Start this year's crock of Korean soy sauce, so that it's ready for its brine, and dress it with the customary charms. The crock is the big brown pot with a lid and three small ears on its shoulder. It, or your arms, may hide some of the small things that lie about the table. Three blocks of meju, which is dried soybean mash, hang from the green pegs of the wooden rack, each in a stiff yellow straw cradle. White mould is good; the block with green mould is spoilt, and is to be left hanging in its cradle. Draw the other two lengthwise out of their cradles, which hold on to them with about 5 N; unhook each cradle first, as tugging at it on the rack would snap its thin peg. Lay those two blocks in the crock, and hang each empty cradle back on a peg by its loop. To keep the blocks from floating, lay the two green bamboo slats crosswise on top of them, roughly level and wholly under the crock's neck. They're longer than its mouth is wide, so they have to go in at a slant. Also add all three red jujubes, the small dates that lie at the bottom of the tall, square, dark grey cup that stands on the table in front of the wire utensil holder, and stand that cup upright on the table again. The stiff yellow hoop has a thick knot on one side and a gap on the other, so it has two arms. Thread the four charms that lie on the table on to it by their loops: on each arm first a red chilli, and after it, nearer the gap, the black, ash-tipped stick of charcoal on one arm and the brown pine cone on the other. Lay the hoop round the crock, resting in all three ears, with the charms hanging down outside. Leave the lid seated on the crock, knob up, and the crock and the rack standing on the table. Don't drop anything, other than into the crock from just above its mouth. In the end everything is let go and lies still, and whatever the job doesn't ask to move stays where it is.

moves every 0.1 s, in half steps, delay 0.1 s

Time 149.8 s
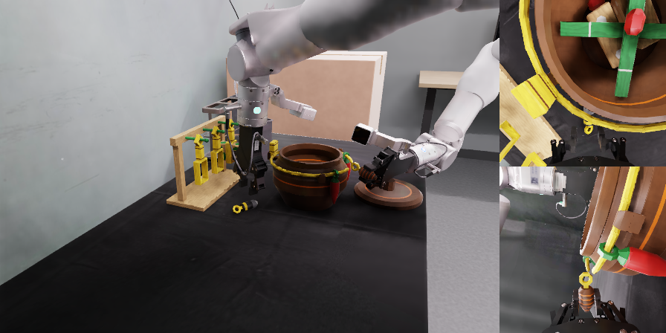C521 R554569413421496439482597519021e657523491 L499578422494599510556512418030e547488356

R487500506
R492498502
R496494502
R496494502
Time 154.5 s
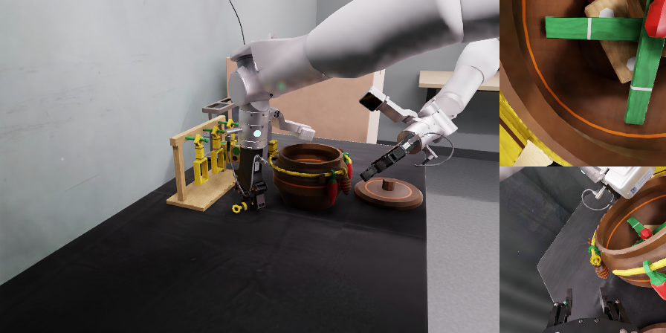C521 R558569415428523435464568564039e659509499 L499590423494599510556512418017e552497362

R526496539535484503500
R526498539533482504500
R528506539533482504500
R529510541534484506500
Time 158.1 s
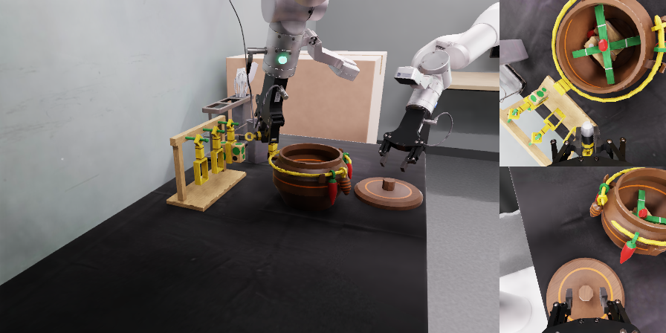C521 R576573436451571449428500569039e673491503 L507551423485592536528539412017e541469328

L572488498515518508490e502510441
L575494499517518507490
L579498497515518508490
L550500498509510505490
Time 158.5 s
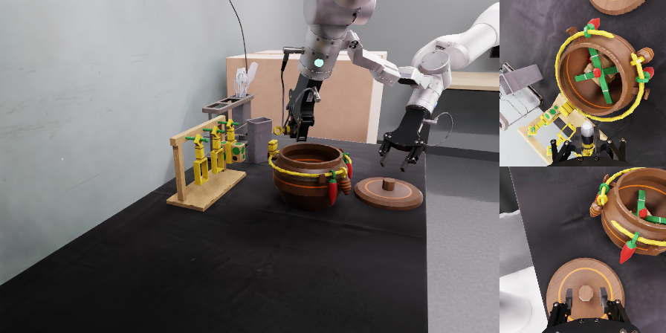C521 R576573436451571449428500569039e673491503 L524548423485585550512551415017e542469316

L550504498509510505490
L559504498512514507490
L580510494514518506490
L551508495509510505490
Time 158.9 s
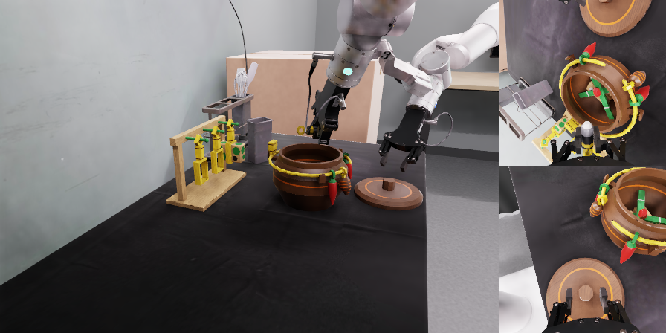C521 R576573436451571449428500569039e673491503 L535549423486580558501559419017e543471310

L549516496509510505490
L558520500514514506490
L575528494514518506490
L571536494515518508490
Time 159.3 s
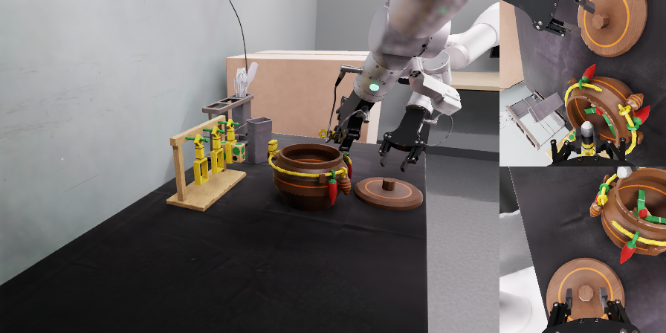C521 R576573436451571449428500569039e673491503 L544551423487575565492564424017e543473307

L569544495515518508490e500544487
L564546493513516505490e502544490
L549544496513514503490
L532540497509512505490
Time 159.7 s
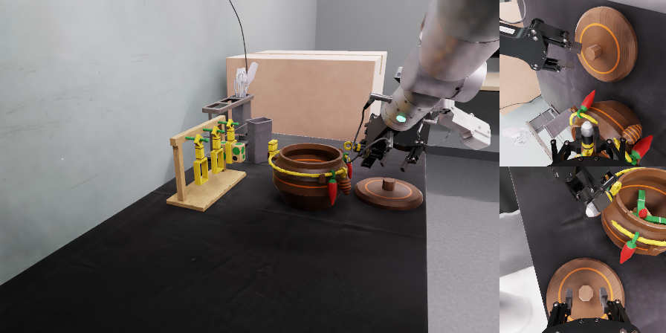C521 R576573436451571449428500569039e673491503 L558559423492565575477572435017e543480305

L521536498506510504490
L518528500506508504490
L511520499
L501514502
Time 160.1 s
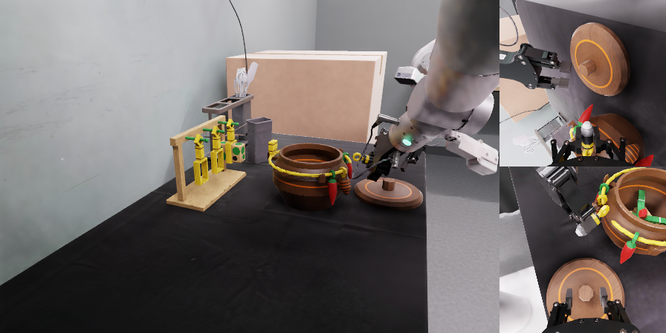C521 R576573436451571449428500569039e673491503 L563565423495561579470574440017e543484306

L491508504
L487508506e501514497
L487508506e503514496
L487508504
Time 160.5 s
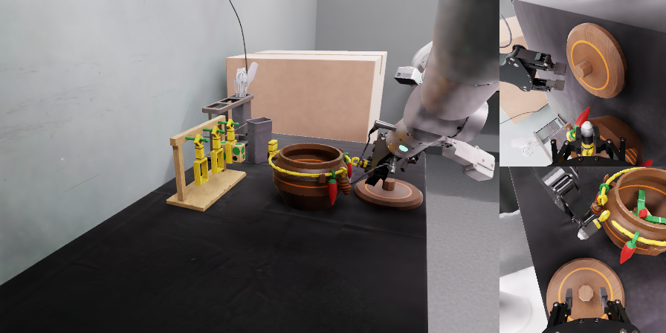C521 R576573436451571449428500569039e673491503 L561568424495561579470574440017e543486306

L487508504
L493504504
hold
L499496503
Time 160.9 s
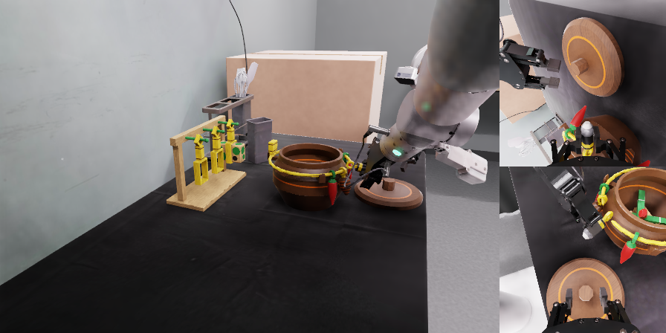C521 R576573436451571449428500569039e673491503 L559569424495561579470574440017e543487307

L499496503
hold
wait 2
L502502504
L506504508
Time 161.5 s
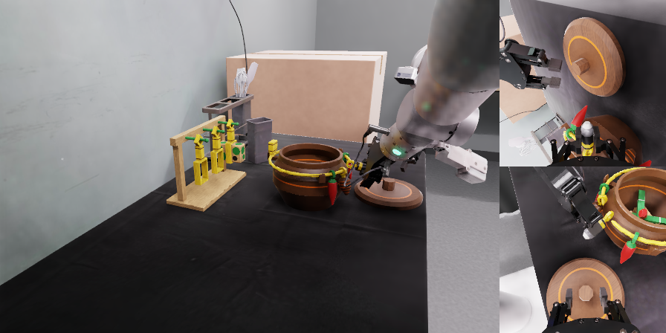C521 R576573436451571449428500569039e673491503 L559569424495561579470575440017e543488307

L508504512
L506502513
L504502513
L504502513500498500490
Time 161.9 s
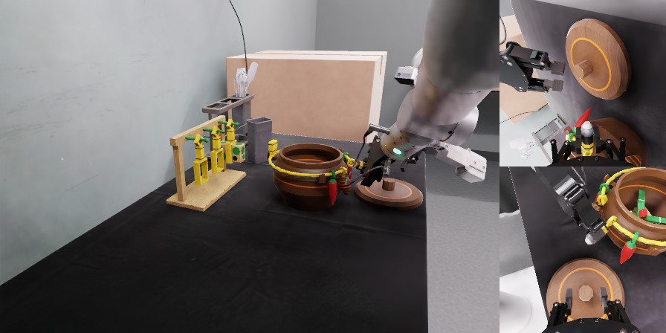C521 R576573436451571449428500569039e673491503 L561569427495561579470575441017e542488309

L506502517500492500490
L505502520500486500490
L509500513501492497490
L510500511501492497490
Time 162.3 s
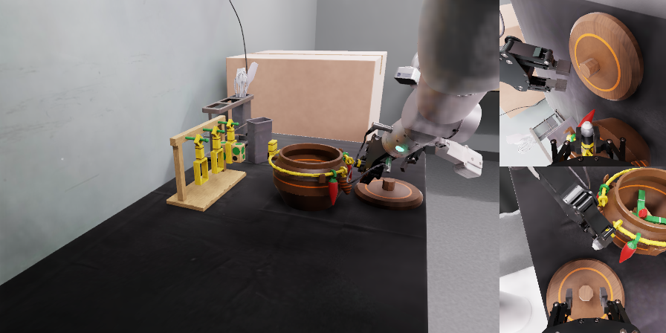C521 R576573436451571449428500569039e673491503 L561569430490561579474575439017e542490313

L504502512500488500490
L507502514500490500490
L507502514499490498490
L505500515499488498490
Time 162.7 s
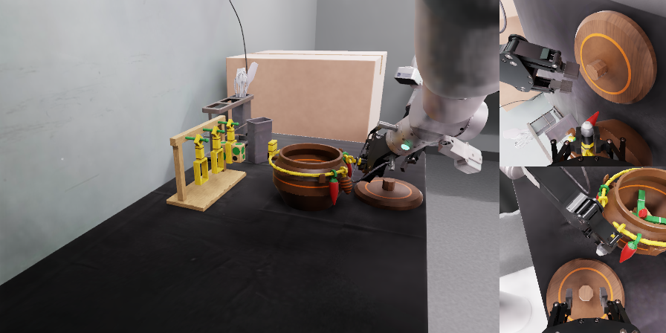C521 R576573436451571449428500569039e673491503 L561569433484560578478575438017e542493317

L503500516500486500490
L504502509500492500490
L505502502
hold
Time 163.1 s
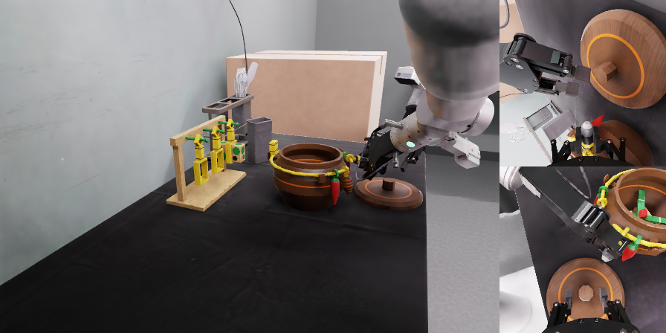C521 R576573436451571449428500569039e673491503 L561569435479560577483575436017e542495321

hold
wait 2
R498514496 L500502500500500500514
R495528494 L500500500500500500514
R495536489 L501500497500500500512
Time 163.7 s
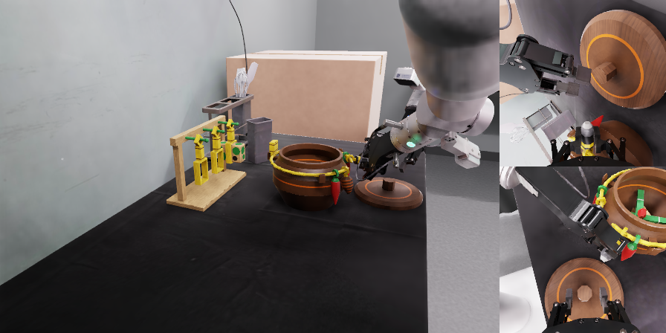C521 R576575436451571449428500569039e672492503 L561569435479560577483575436022e542495321

R495536489 L501498497
R496538491 L505484479
R496538491 L510470462
R496524493499500498460 L494456456504490494500
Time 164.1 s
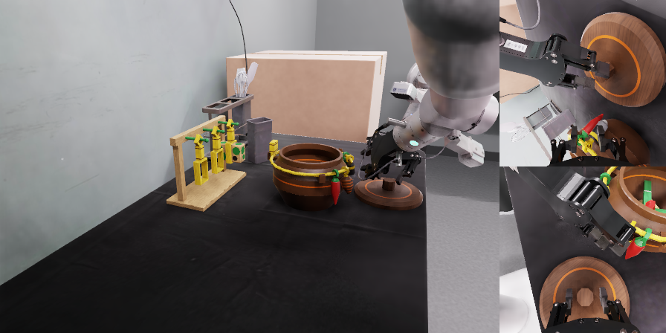C521 R574581435451571449428500569039e668495503 L562568432479561577483575436029e542494318

R499508494499500498460 L475448459506480486500
R500502496500500500472 L478464478506486490500
R501500497500500500477 L471462483508484489500
R501500497500500500477 L461456479510476484500
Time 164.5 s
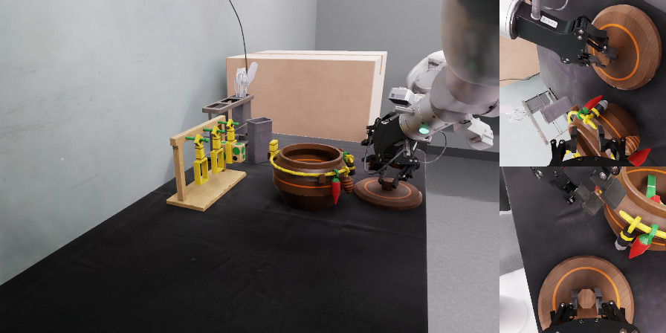C521 R574583435451571449428500569024e666496503 L559560426476560576495578437029e543491308

R501500497500500500477 L466462486508480489500
L467464483507480488500
L462456477511474481500
L467464483510480488500
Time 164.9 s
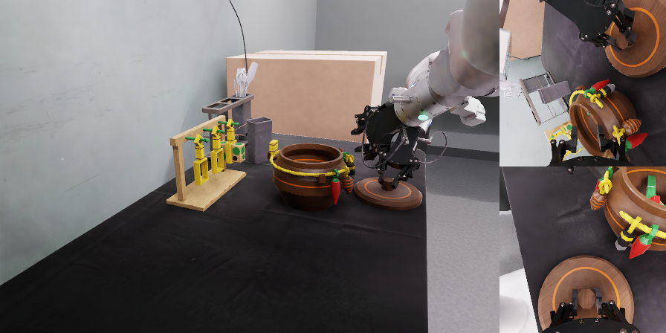C521 R574583435451571449428500570024e666496503 L552552422470559575514581443029e545491301

L469468482509480487500
L461464475510474479500
L449458469513468480500
L452462466513468480500
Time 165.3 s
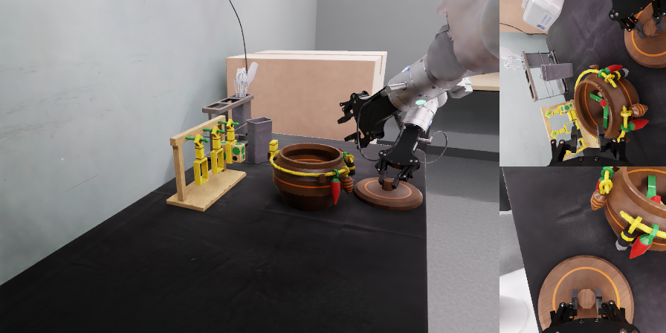C521 R574583435451571449428500570024e666496503 L544545417464558574533581452029e549492293

L456472466512468479500
L455476464513468480500
L457482463513468480500
L459488462512468479500
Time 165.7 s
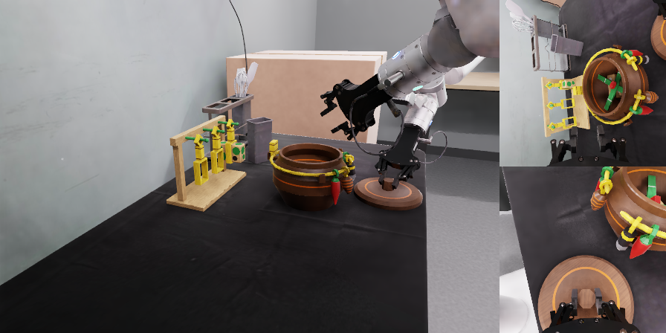C521 R574583434451571449428500570024e666496503 L536539410457557570554578469029e553493286

L461492461512468479500
L462494459512468479500
L463496456512468479500
L463498456512468479500
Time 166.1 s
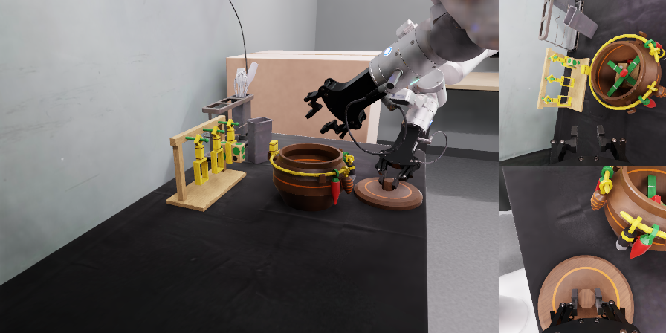C521 R574583434451571449428500570024e666496503 L528538402451559564571569490029e557495281

L464502455512468479500
L464504453512468479500
L467508452510468479500
L468508449510466479500
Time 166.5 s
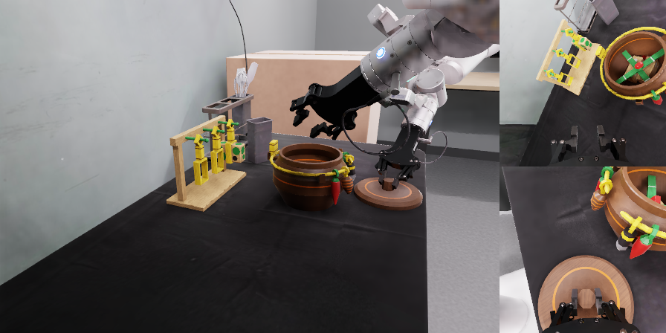C521 R574583434451571449428500570024e666496503 L522538394447562558581557513029e562497276

L471510450512466479500
L470510448512468479500
L472510447510468479500
L471510445510468479500
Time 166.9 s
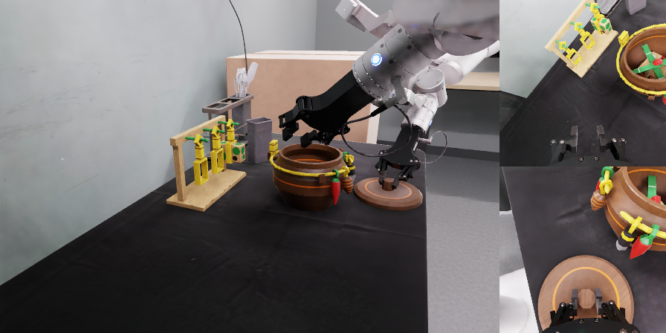C521 R574583434451571449428500570024e666496503 L516540384445567551584541536029e566496271

L475510445511468481500
L475510441511468481500
L478510442512468479500
L476508438510466479500
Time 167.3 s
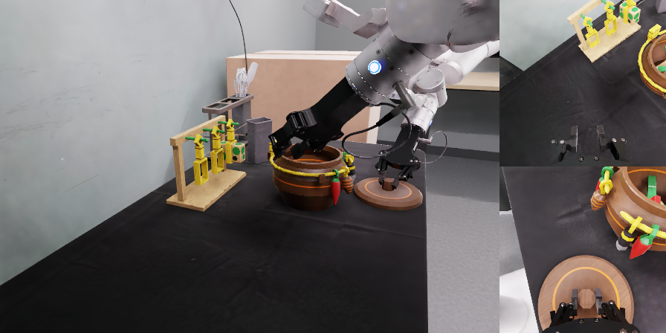C521 R574583434451571449428500570024e666496503 L512542373445571544578524557029e571493267

L479508444508470480500
L483508453508476485500
L485506461507480488500
L492504475503488492500
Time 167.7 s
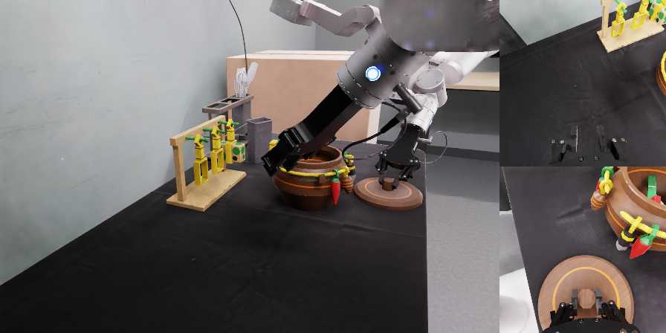C521 R574583434451571449428500570024e666496503 L509544363447575539568510573029e575489264

L492502479502490495500
L493502481504490494500
L492502479502490495500
L493502481503490496500
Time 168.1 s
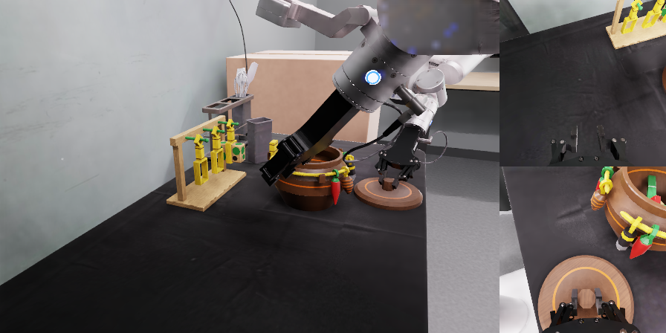C521 R574583434451571449428500570024e666496503 L508545359449577537563505578029e577487262

L492500484503492496500
L494504483502492495500
L494504483502492495500
L495502489501494497500
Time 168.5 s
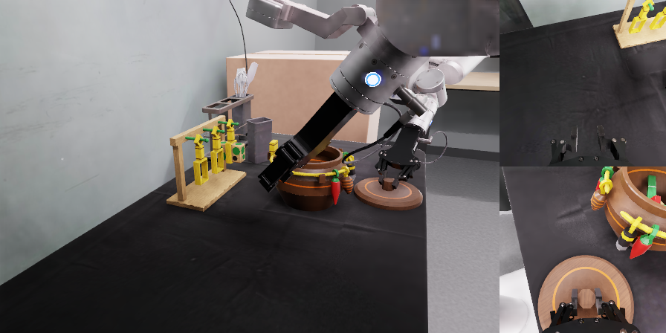C521 R574583434451571449428500570024e666496503 L507545356449578536558501581029e578486262

L497500495
hold
hold
hold
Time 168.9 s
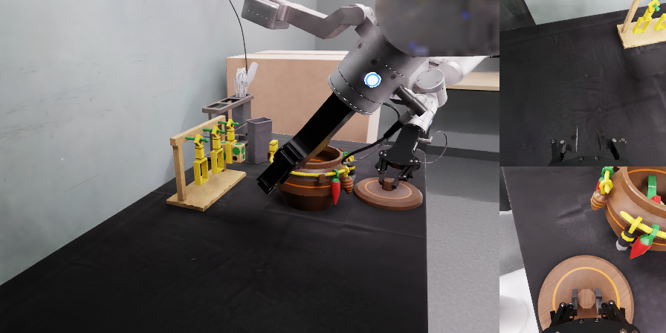C521 R574583434451571449428500570024e667495503 L507545355449579535557500582029e578486261

R513468498
R523436497
R536408496
R549400496
R514404488
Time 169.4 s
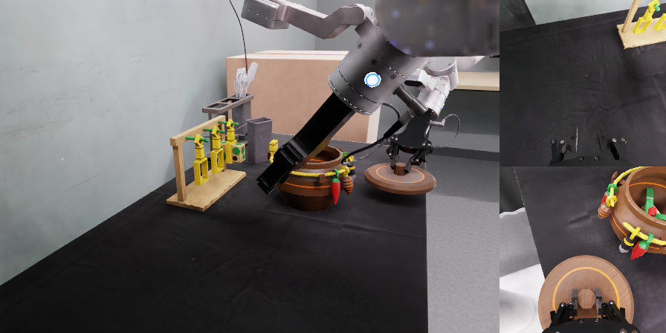C521 R581571433452571449428501569024e674491503 L507545355449579535557500582029e578486261

R472412485
R440432487
R431454492
R427466496
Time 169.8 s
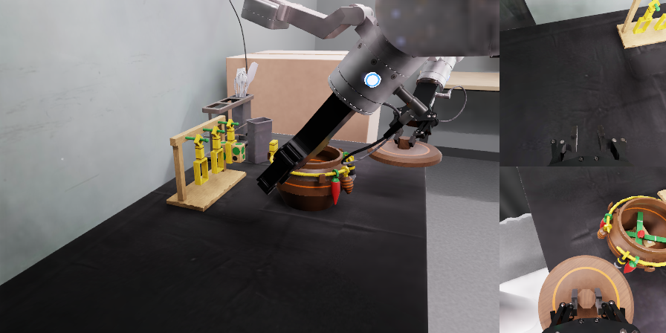C521 R576557431452571449428501569024e675488503 L507545355449579535557500582029e578486261

R452478497
R452478497
R441476498
R425466497
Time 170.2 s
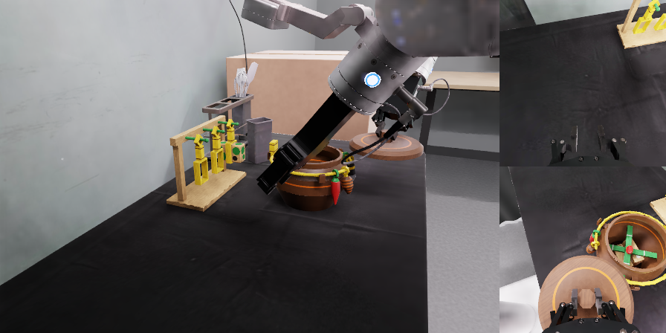C521 R566553430452571449428501569024e665489504 L507545355449579535557500582029e578486261

R453478499
R451482500e462512496
R438484501e449516492
R423480498
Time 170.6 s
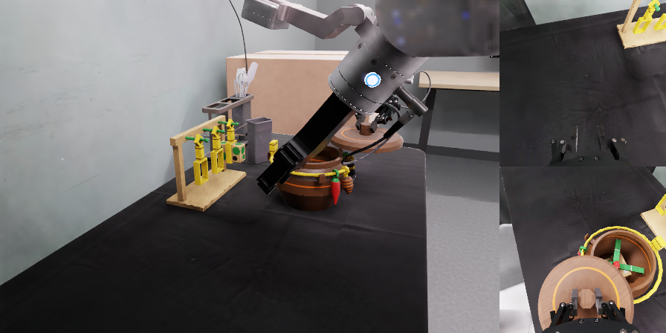C521 R555549430452571449428500569024e655490503 L507545355449579535557500582029e578486261

R453488499
R451492500
R443494502
R438492501
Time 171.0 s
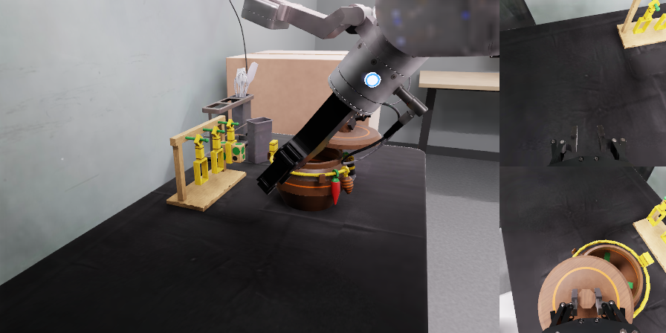C521 R544548429452571449428501569024e646492501 L507545355449579535557500582029e578486261

R448494503
R468494503
R477500503
R479506502
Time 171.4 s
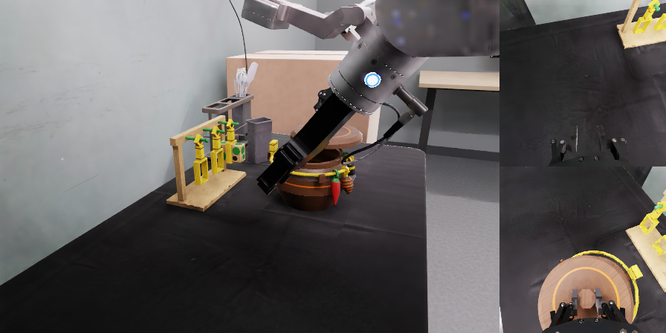C521 R535547430451571449428500569024e638492499 L507545355449579535557500582029e578486261

R476508501
R482508500
R485506501
R487506500
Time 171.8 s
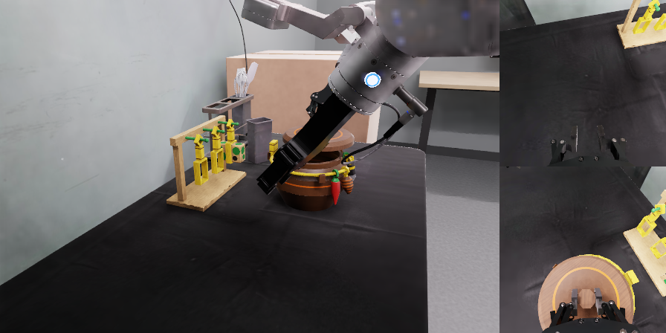C521 R532549430451571449428500570024e635492498 L507545355449579535557500582029e578486261

R485506501
R487506500
R491504500
R496500500
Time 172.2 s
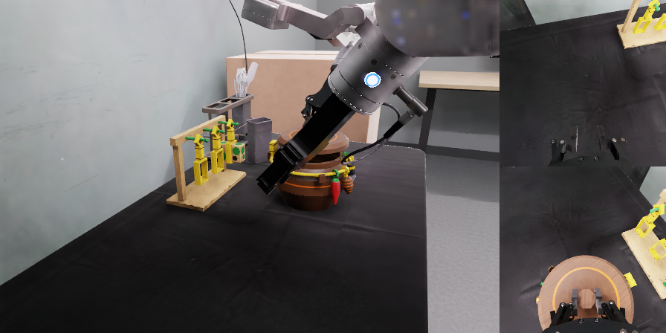C521 R529550430451571449428500570024e634493497 L507545355449579535557500582029e578486261

hold
hold
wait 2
R499510498
R500520500
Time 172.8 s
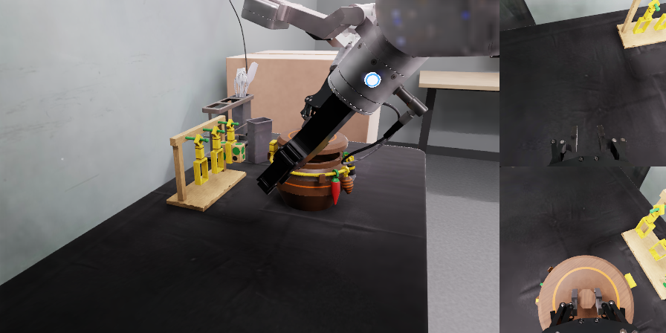C521 R529550430451571449428500569024e633493496 L507545355449579535557500582029e578486261

R500526500
R499516503
R500512500
R500512500
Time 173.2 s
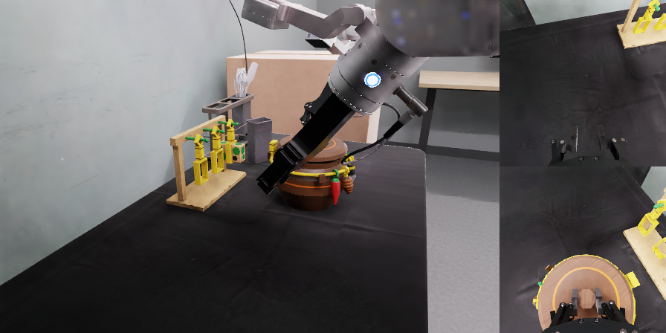C521 R529554430451571449428500569024e633494496 L507545355449579535557500582029e578486261

R500514500
R500514500
R500516500
R500512500
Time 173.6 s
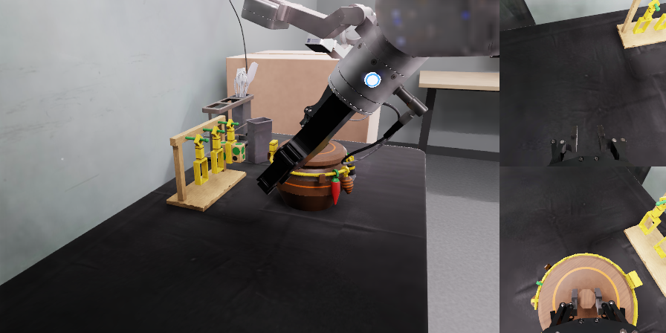C521 R529556430451571449428500569024e633495496 L507545355449579535557500582029e578486261

R499506503
hold
hold
hold
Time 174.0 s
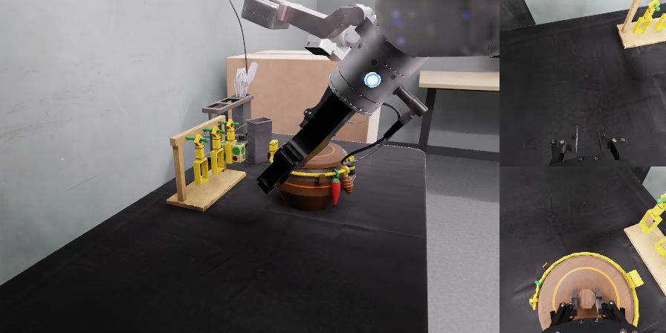C521 R529557430451571449428500569024e633496496 L507545355449579535557500582029e578486261

hold
R500502500500500500521
R500500500500500500521
R502500499500500500518
R502498499
R510470506
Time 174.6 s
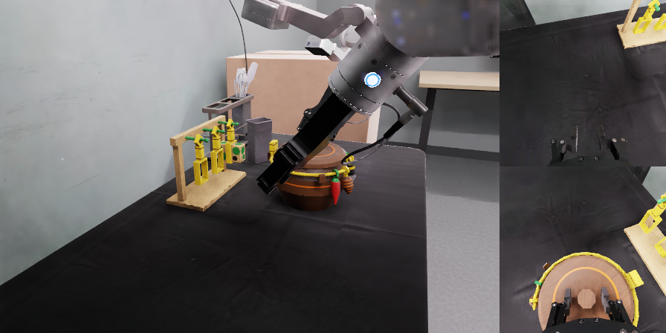C521 R529557430451571449428500569043e633495496 L507545355449579535557500582029e578486261

R518444514
R538434514
R560444508
R556464506
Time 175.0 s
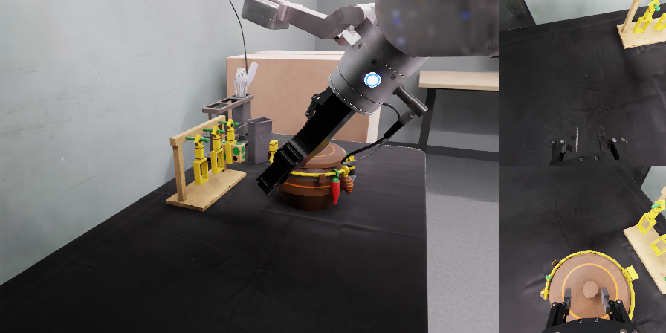C521 R535549431451571449428500569043e638492499 L507545355449579535557500582029e578486261

R535474503
R523484502
R517486503
R515488504
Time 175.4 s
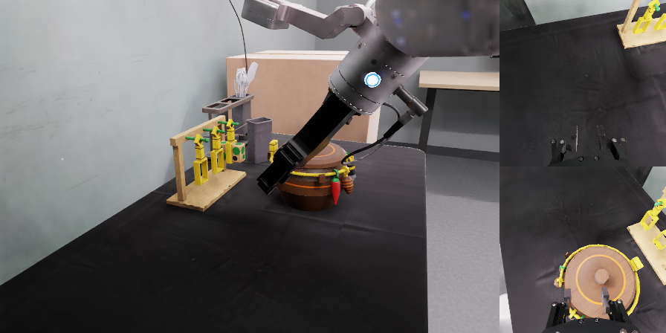C521 R542545431451571449428500569043e645490501 L507545355449579535557500582029e578486261

R513488503
R513488503
R513488503
R511490504
